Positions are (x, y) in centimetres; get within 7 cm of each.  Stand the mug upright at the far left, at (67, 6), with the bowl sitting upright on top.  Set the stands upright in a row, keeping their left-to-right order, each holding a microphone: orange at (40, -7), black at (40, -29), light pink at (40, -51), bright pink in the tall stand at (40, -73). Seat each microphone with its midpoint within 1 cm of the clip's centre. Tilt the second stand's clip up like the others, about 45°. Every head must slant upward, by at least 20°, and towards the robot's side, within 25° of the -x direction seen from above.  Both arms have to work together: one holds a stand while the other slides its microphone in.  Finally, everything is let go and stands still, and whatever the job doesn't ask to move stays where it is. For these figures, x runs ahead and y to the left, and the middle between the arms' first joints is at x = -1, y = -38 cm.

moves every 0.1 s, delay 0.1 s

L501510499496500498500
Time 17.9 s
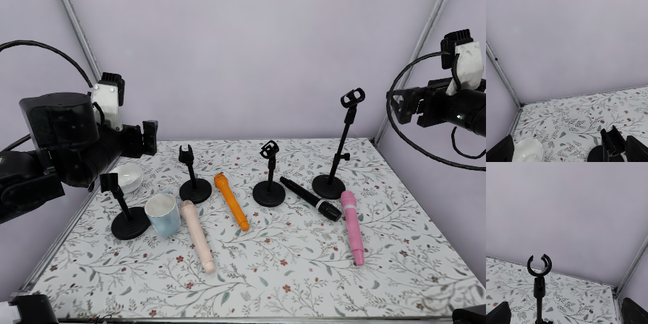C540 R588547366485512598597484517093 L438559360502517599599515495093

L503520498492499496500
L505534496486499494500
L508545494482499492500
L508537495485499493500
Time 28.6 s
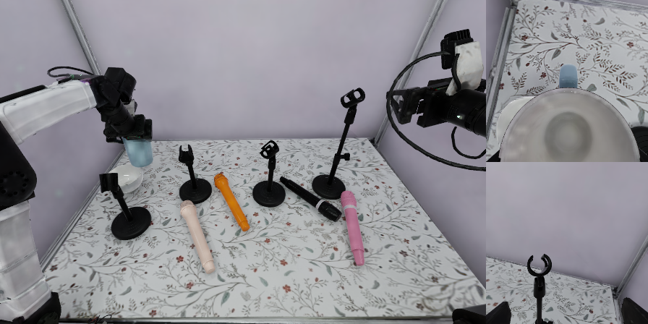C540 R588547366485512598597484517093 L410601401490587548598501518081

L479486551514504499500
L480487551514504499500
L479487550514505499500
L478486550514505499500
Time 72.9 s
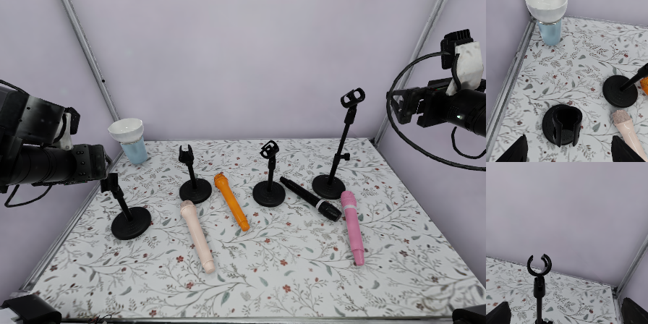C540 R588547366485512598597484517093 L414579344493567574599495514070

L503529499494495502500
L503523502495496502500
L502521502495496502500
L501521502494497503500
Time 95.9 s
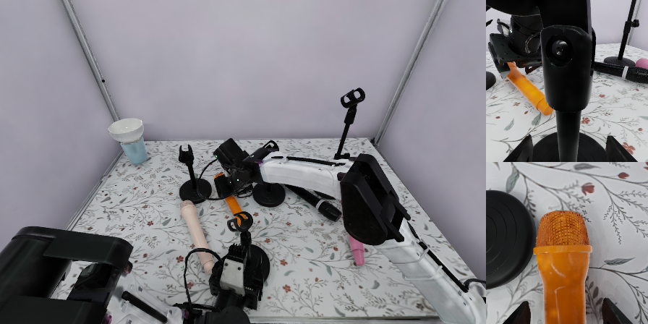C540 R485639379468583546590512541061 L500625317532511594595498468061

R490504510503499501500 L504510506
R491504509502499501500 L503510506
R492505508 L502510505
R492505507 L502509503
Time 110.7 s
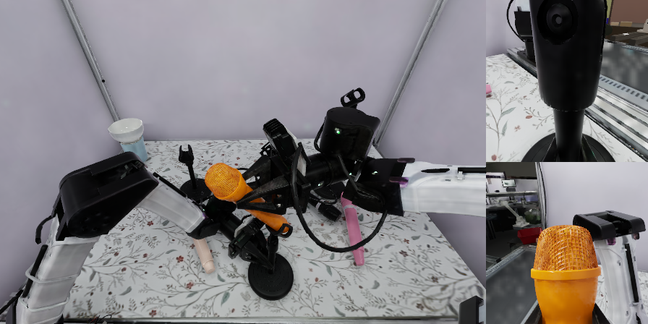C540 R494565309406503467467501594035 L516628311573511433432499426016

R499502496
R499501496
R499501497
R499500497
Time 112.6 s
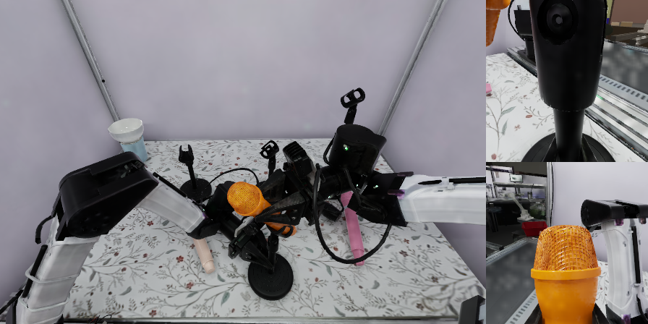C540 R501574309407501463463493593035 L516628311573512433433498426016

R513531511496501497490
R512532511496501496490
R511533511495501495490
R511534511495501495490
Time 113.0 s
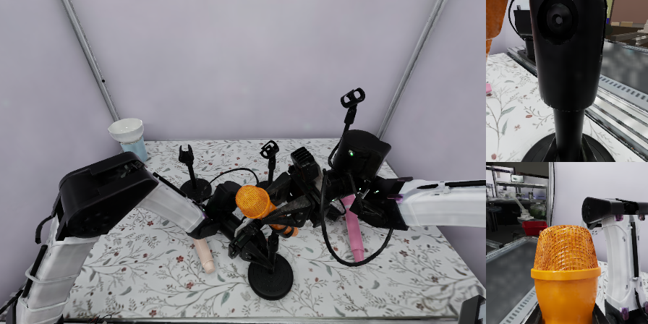C540 R503575310407500463463491592035 L516628311573512433433498426016

R511535512494502494490
R511536512494502493490
R511538512493502493490
R510539511493502492490
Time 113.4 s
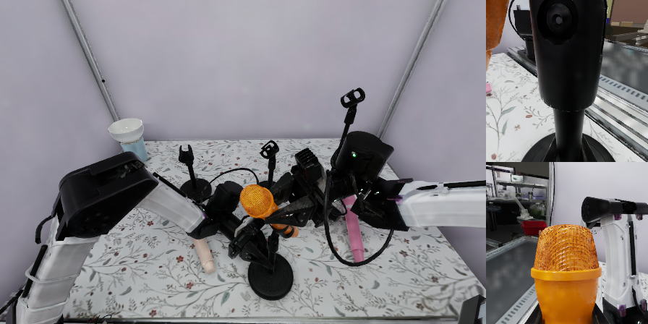C540 R505577311407500463464490593035 L516628311573512433433498426016

R510538510493501493490
R508533508494501494490
R507529507494501494490
R506526505495501495490
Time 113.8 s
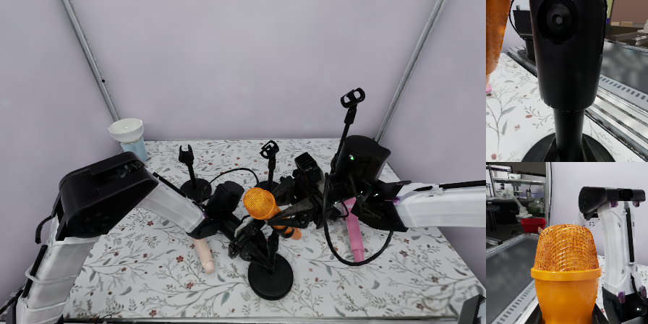C540 R506580312407501464464493593035 L516628311573512433433498426016

R505524504496500495490
R505524504495500495490
R505523504495501495490
R504521504495501496490
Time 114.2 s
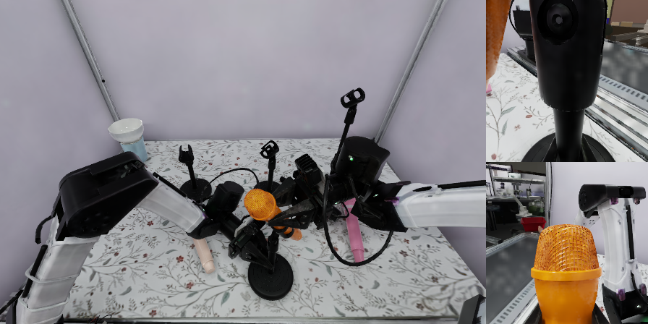C540 R507582313407502464464494593035 L516628311573512433433498426016

R503516502496500497490
R500510500498499498490
R499506499
R499506500498500498490
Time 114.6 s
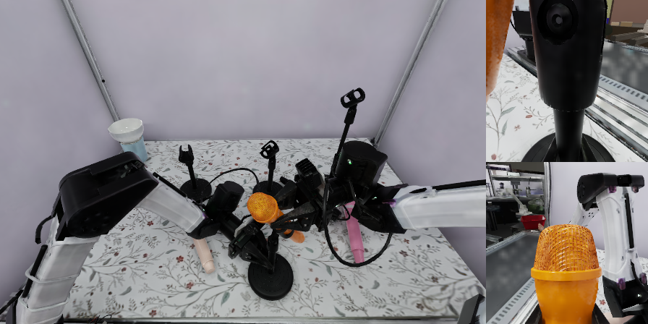C540 R508585313407503464464495593035 L516628311573512433433498426016

R499506500498501498490
R499506500498501498490
R499506500498501498490
R500505501498500498490
R500505501498500498490
R500505501
R500503500
hold
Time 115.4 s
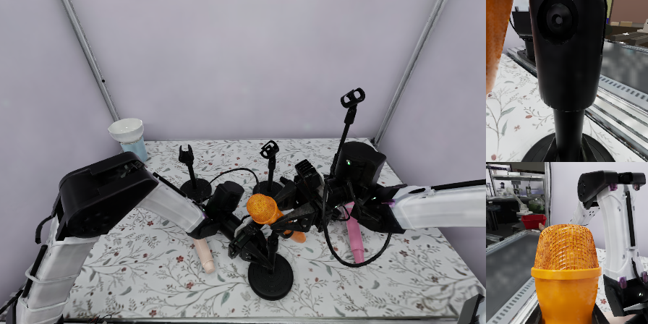C540 R508585313407503464464496593035 L516628311573512433432498426016

hold
R500501500499500500526
R500500500500500500526
R500500500500500500524
R500488500504500504500
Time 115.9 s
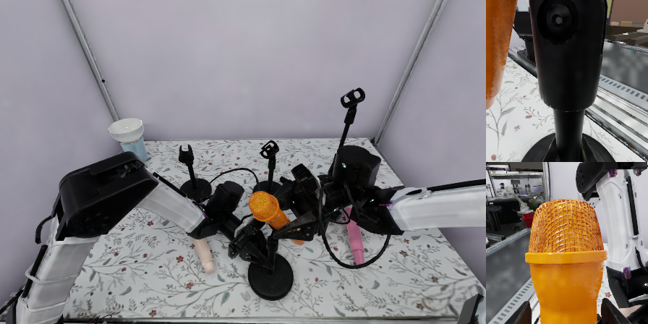C540 R508590313407506464464503593059 L516628311573511433432498426016

R508479501507499507500
R516479502507497507500
R524480507507498506500
R530483508506498505500
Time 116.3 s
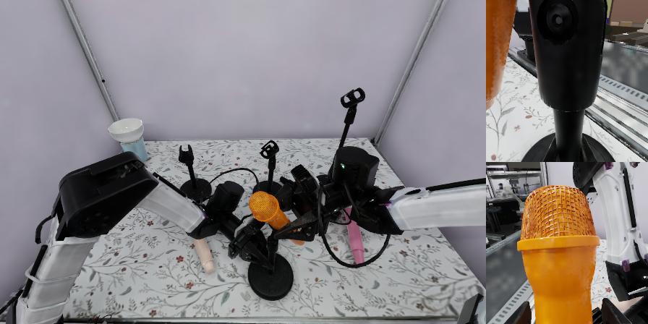C540 R510590315407506465465504594059 L516628311573511433432498426016

R528486504504499503500
R524489500500499500500
R520488497497501497500 L499493500499500501490
R518487496495504495500 L499486500498500502490
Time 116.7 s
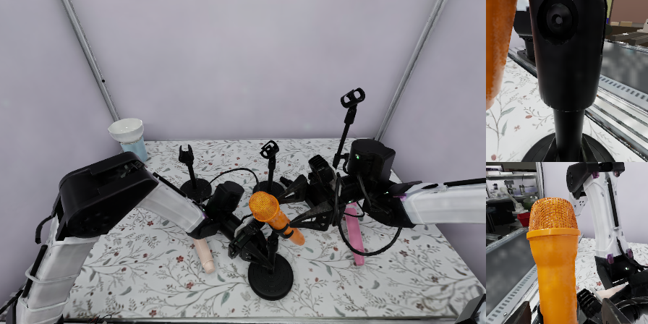C540 R518588319405506469469504595059 L516628311573512433432498426016

R518483496494506494500 L498473500
R518480497494508493500 L498460500
R517479499495509493500 L496450502
R515477501496510494500 L495440505499500498490
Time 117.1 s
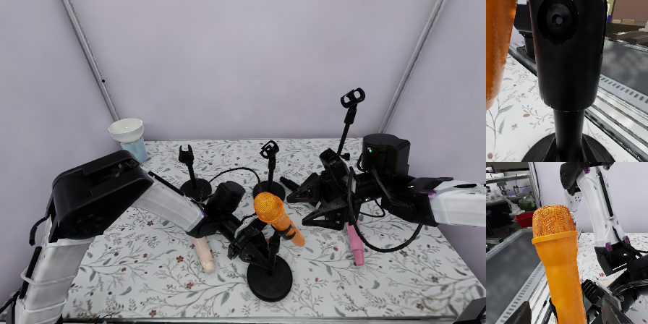C540 R523586318404510473475512596059 L516627309573515434434494425016

R512475502499508496500 L486434514501498494490
R510475503501507498500 L477429521503496491490
R506479503502505499500 L479436520503497489490
R504480503504503501500 L473443526503495489490
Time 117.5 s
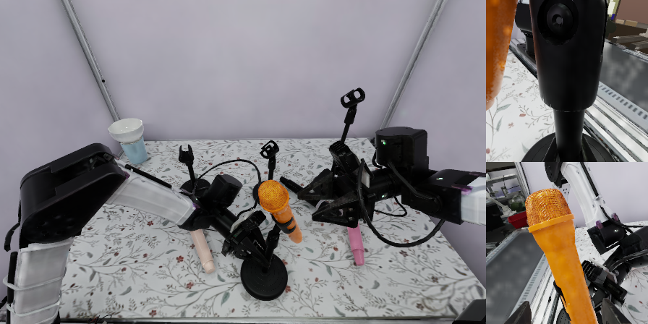C540 R527582318403515480483519597059 L512620310575518436437488423016

R503480502505502502500 L469448527503493490490
R502477503507502503500 L464451526502492491490
R502477503507501503500 L460446528503491490490
R501477502508501504500 L461443529505491488490
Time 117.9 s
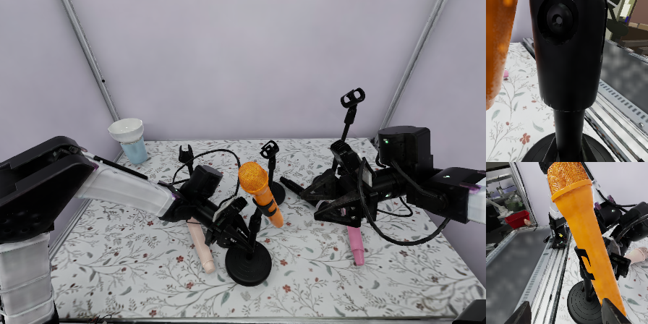C540 R528582318403517482486521597059 L503616316581519444446486417016

R501479502507500504500 L460444527505491488490
R500480502507500504500 L459447525505491489490
R500481502507500504500 L459448524505491489490
R500481502507500504500 L459449523505491490490
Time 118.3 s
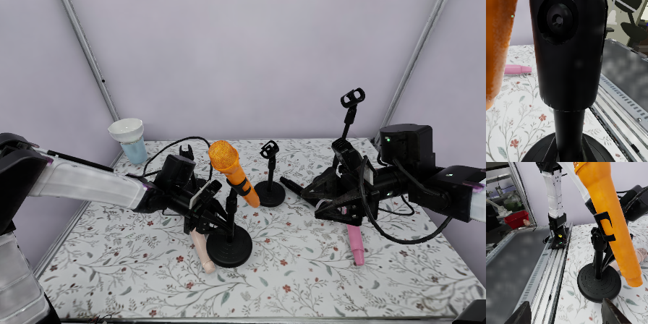C540 R528581318403517483487520597059 L491610324588519457459488410016

R500482501506500504500 L458450522505490490490
R500486501505500503500 L457451521505490490490
R500492501503500502500 L457453520505490490490
R500497501 L457454520506489490490
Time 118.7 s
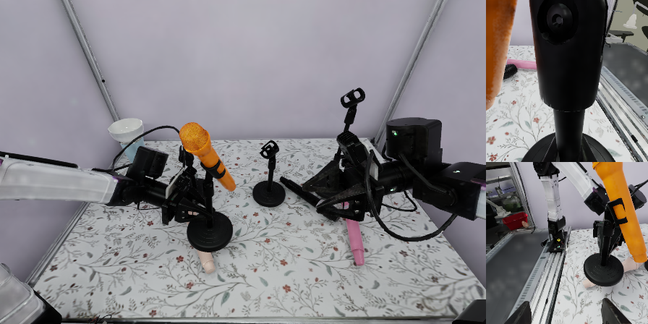C540 R528577318402515484486515598059 L479605331594520471473489404016

L456455520506489490490
L456456519507489490490
L456458521507489490490
L457461521507489490490
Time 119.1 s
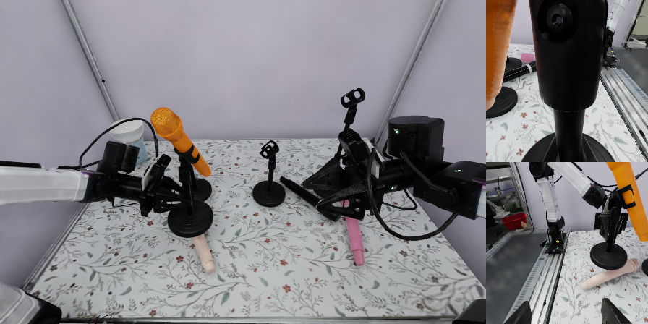C540 R528576319402515485486513598059 L466601338597520489490490401016

L458463519507489490490
L459465520508490491490
L460465522510489491490
L461465526511489491490
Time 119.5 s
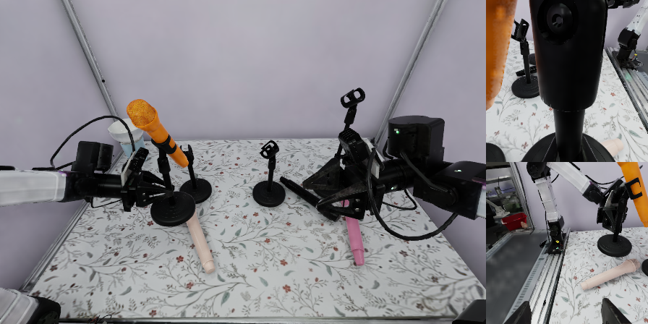C540 R528576319402515485486513598059 L453600346598520506508490401016

L462468529513489492490
L464470532514489493490
L465473535514488494490
L474476528512492495490
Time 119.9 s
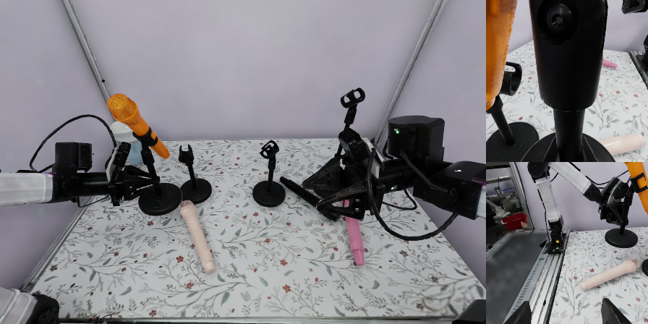C540 R528576319402515485486513598059 L442600354596518522524494403016

L474483530510491495490
L473484532511490496490
L468488537511488496490
L466491540511486497490
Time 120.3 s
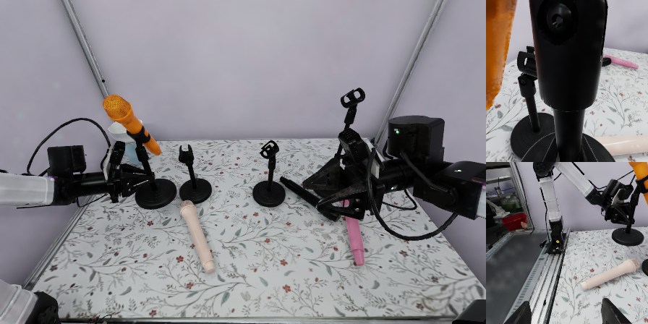C540 R528576319402515485487513598059 L435605362592517535537494407016

L467492540512486497490
L473486533513489498490
L477489528514492498490
L479491524515494498490
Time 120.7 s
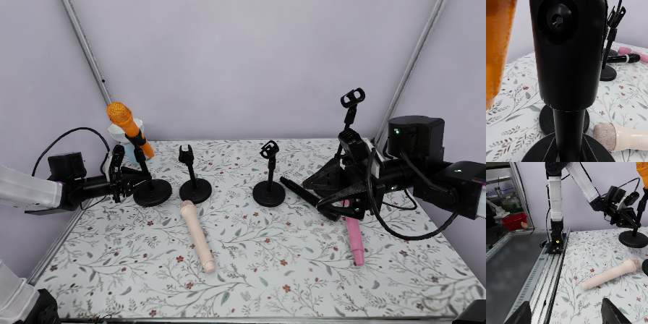C540 R528576319402515484486514598059 L428612370587519546548492413016

L484500519514496498490
L486505514512497497490
L489494510513499497490
L490487510514500498490
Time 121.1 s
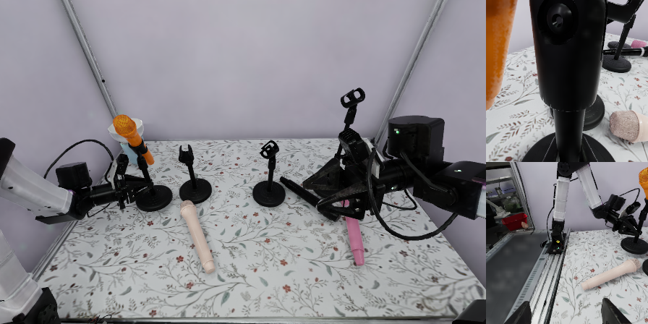C540 R528576319402515484486514598059 L426623373584520550552491415016

L490482511515501498490
L490482511515501498490
L491485510513501498490
L491487508511501497490
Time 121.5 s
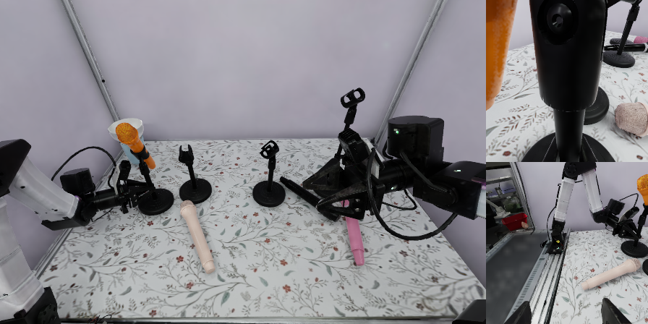C540 R528576319402515484486514598059 L426627373584518551553494415016

L491490507508501497490
L491490507506500497490
L491492506504500497490
L490495507503499497490
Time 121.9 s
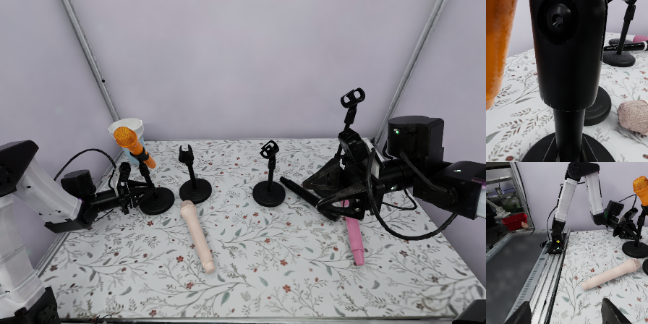C540 R528576319402515484486514598059 L426627374585515550551498414016

L490495507502499497490
L491498507501499497490
L491500507500498497490
L491500507500498497490
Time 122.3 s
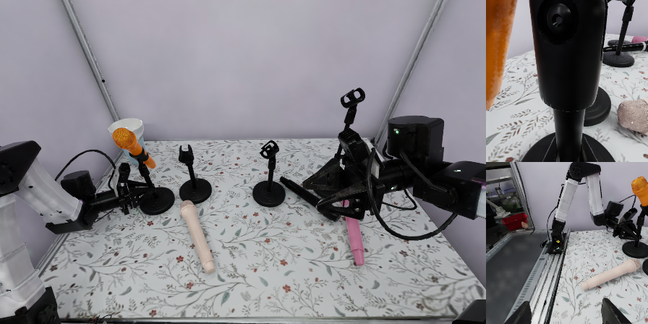C540 R528576319402515484486514598059 L426627373586514550551499414016

L490500507499498498490
L490499507499498498540
L490499507499498498540
L491498506499498498539
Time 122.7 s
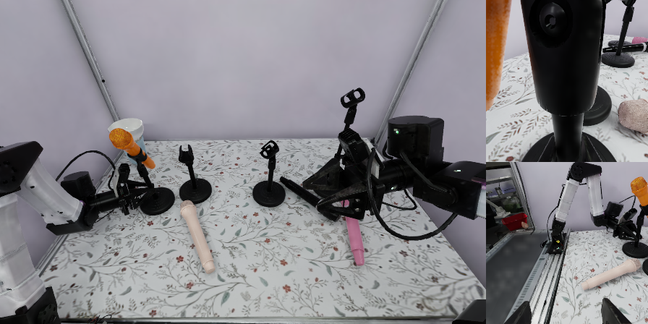C540 R528576319402515484486514598059 L426628373585514550551498414037

L491494507501499498508
L492492507
L493492506
L497493503
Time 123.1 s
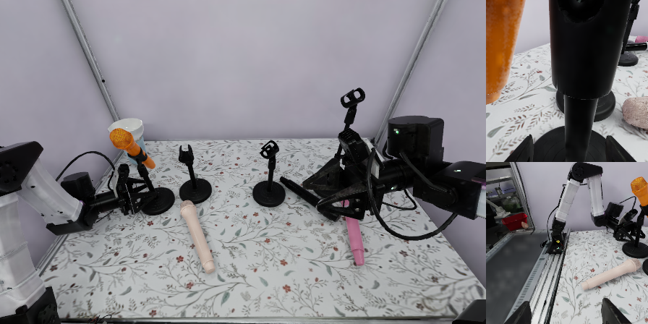C540 R528576319402515484486514598059 L424629375584514552553497415060

L501495500
L502496499
L502497498
L502498498
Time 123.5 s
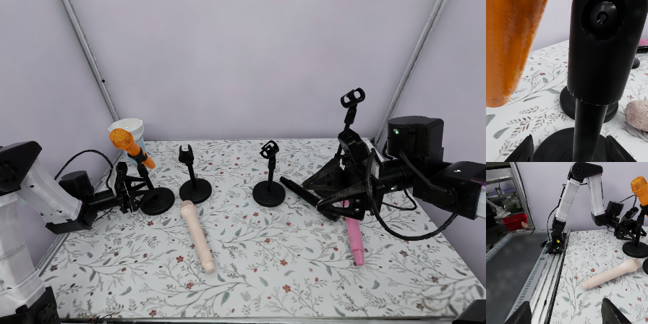C540 R528576319402515484486514598059 L423628375585513552553497415060

hold
hold
hold
hold
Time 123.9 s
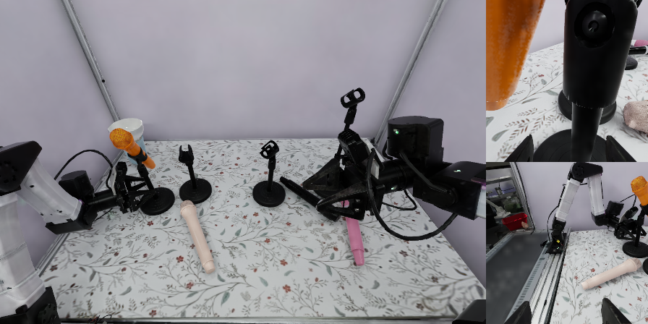C540 R528576319402515484486514598059 L424627375585512551552497414060

L495501495
L490502489499501501500
L483502486498500501500
L479502484496498501500
L483498484495494502500
L488496486494491504500
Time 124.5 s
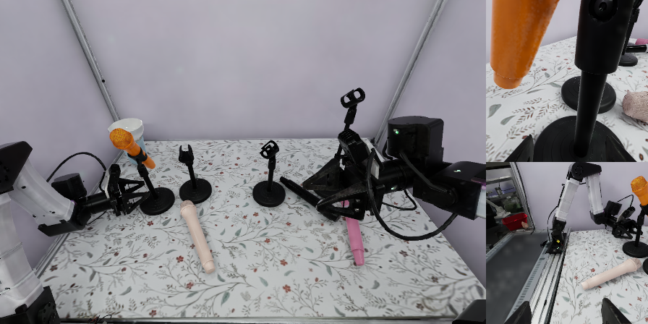C540 R528576319402515484486514598059 L417628373584514553554495416060

L494498487492486506500
L494502491490481508500
L495506490487477509500
L497509490484475508500
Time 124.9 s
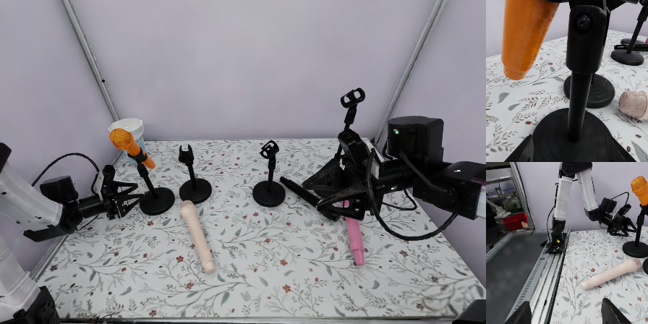C540 R528576319402515484486514598059 L416627369577520560563493422060

L501510487482475507500
L502513485481473506500
L503515482480472505500
L505517479478471504500
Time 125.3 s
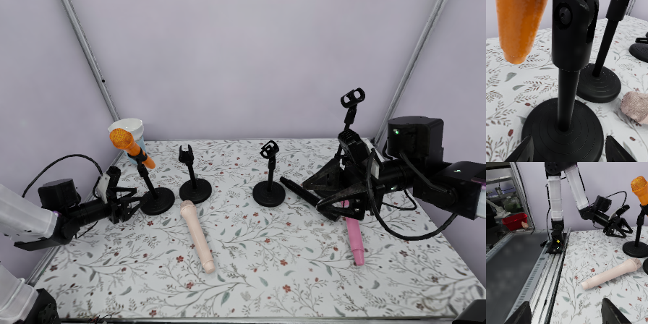C540 R528576319402515484486514598059 L419627364563533570577488437060

L511512480480473503500
L515506482483474501500
L519501488488476500500
L520499493491478498500
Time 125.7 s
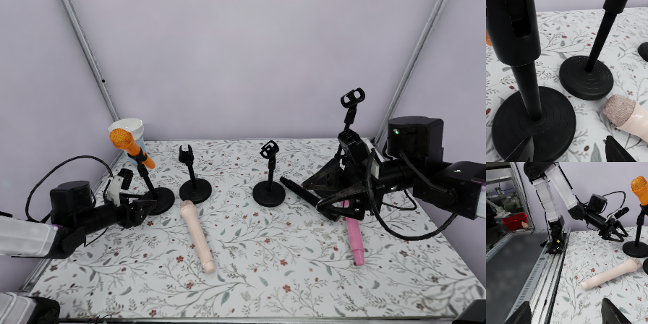C540 R528576319402515484486514598059 L430625358550544575586482453060

L520492506497478495500
L519483518504478493500
L519474531512478490505
L519468540518479488505
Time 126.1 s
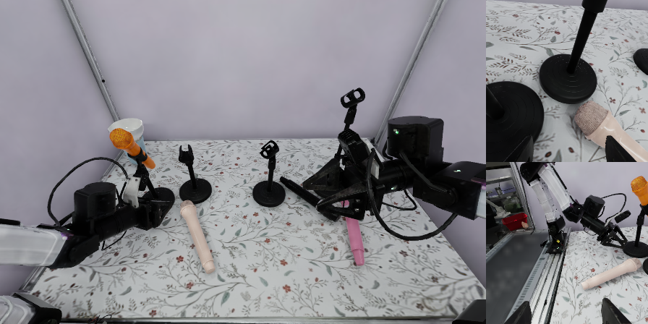C540 R528576319402515484486514598059 L440625357545546577590477462061

L513467537519481488500
L512468535521483487500
L512468534522484487500
L510476530521485488500
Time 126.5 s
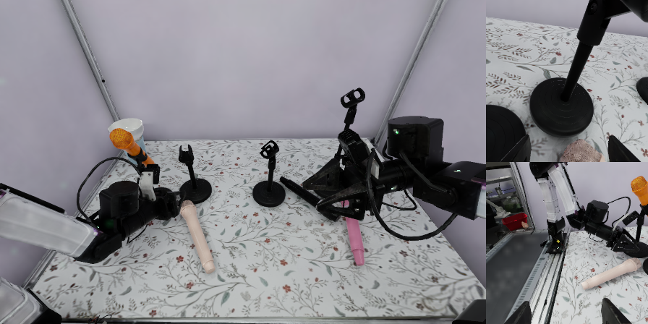C540 R528576319402515484486514598059 L447624365538535586592473470065

L506480525519486489500
L498482518517487491506
L494485514514487494506
L491481508512487496500
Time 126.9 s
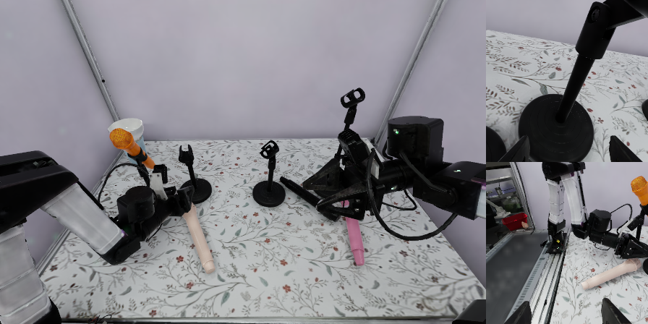C540 R528576319402515484486514598059 L450626371533524591592471475068

L491477504510487498500
L491479497505487502500
L490486491499487507500
L491484486495486510500
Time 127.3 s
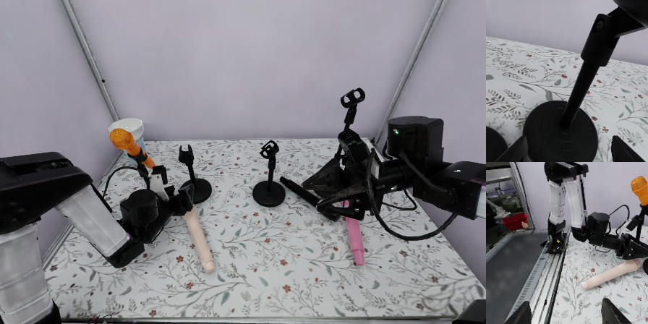C540 R528576319402515484486514598059 L450625371526520594594473480070

L490484482493486511500
L489485481491485513500
L488486482490485514500
L490483486490484514500
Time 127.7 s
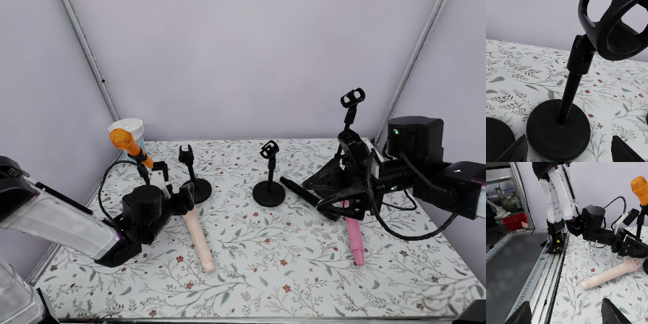C540 R528576319402515484486514598059 L452618366518526595597479487070

L492480488491484514500
L495476493492483514500
L496474496493483514500
L496472501494483513500
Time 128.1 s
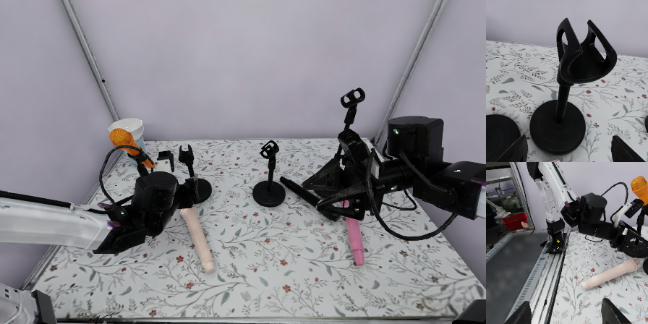C540 R528576319402515484486514598059 L455609364508533594599486497070

L494471503495483512500
L492476505496484511500
L492483506496485511500
L491492505496487511500
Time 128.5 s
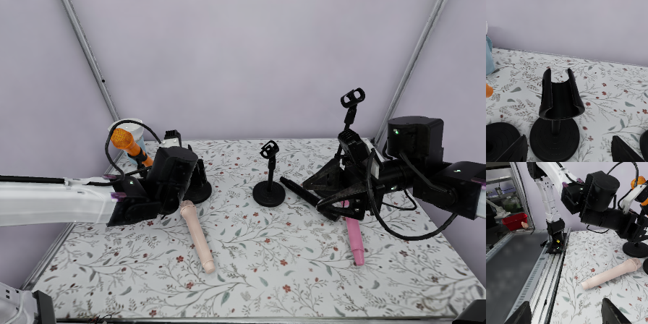C540 R528576319402515484486514598059 L459598368497537593599489507070

L491492506497488510500
L490492505499489509500
L491491505501490507500
L489493502501492506500
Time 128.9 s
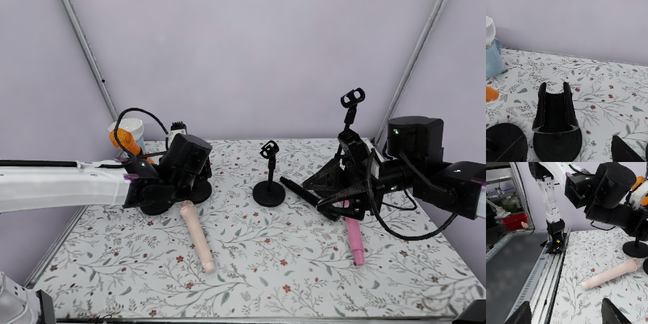C540 R528576319402515484486514598059 L460596370490540591599494514070

L488495500502493506500
L488495499502494505500
L489494499502494505500
L489494499502494505500
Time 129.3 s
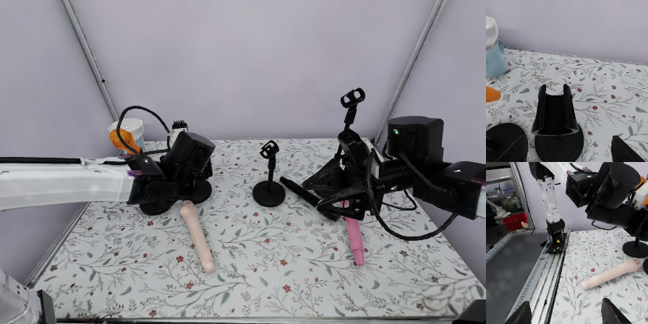C540 R528576319402515484486514598059 L460596371488541591599496515070

L489494499503494504500
L491494500503495504500
L493496500502496503500
L495497499501497502500
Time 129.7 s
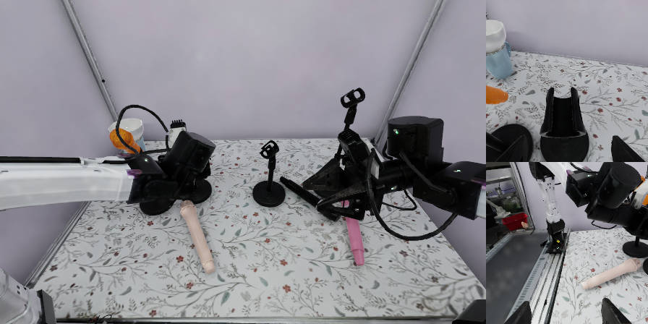C540 R528576319402515484486514598059 L458595371484539591598498518070

L498499500
hold
hold
L502501500
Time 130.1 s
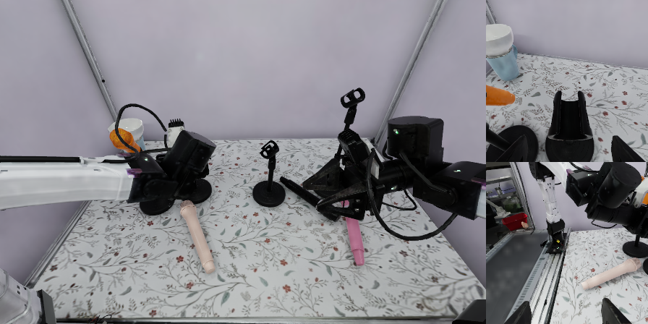C540 R528576319402515484486514598059 L457594371481538591598500521070

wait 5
L501503506497502499500
L501506512493502497500
L500508518493502497500
L497509519494502498500
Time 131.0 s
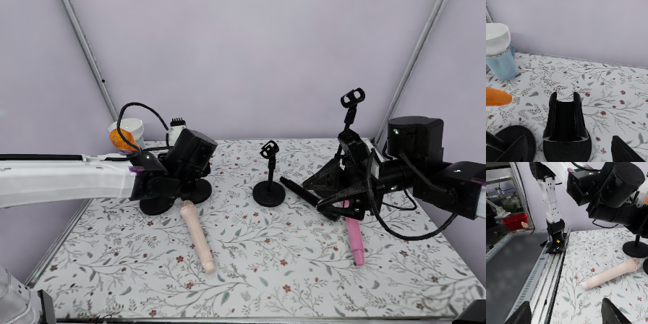C540 R528576319402515484486514598059 L458594372482539590598499520070

L495511517495501499500
L497508511496502500500
L499505510498502500500
L499504510
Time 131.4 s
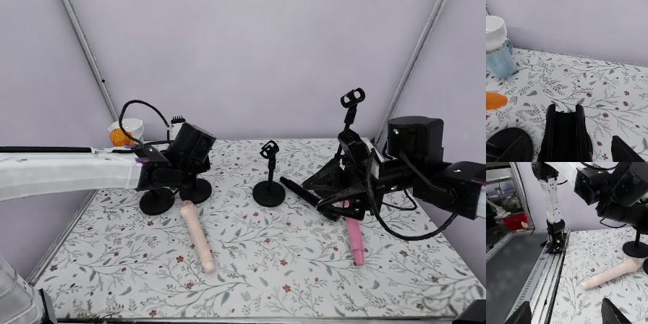C540 R528576319402515484486514598059 L457596377481543588598498522070

L498504511
L498503512
L498502511
L498501511
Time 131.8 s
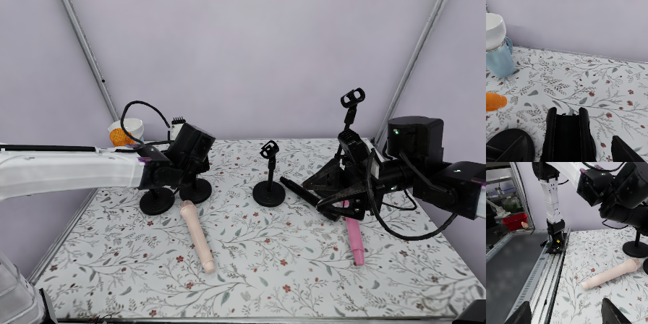C540 R528576319402515484486514598059 L456598378480544588598500522070

L499501509
L500501507
L501502505
L501502504
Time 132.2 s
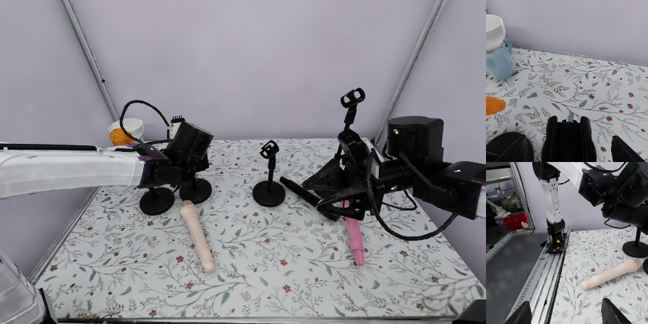C540 R528576319402515484486514598059 L455598380481544588598499522070

L501502504
L500502504
L500502503
L499502502
